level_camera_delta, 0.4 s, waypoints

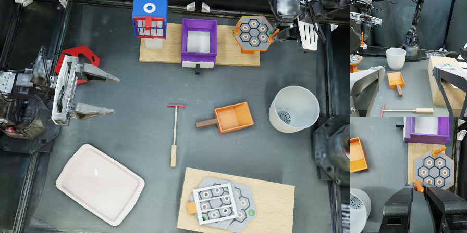R 269 711 443, -48 87 13, -1 -15 99, 8. L -129 644 248, 100 3 -8, -8 -6 -99, 65. Camera 916, 1 96 30, 100 -1 0

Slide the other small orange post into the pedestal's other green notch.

R550541545492507501492 L500500500
